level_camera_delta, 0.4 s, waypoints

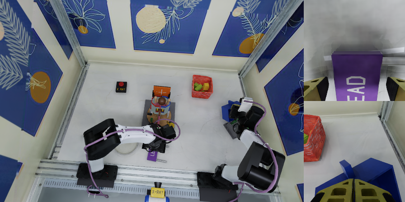R 494 813 470, 15 44 88, 99 1 -17, 0. L 33 931 263, 2 100 6, 98 0 -19, 66. Camera 946, 2 85 52, 100 -2 0

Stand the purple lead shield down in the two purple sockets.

R506495506503505498500 L500500500500500500501
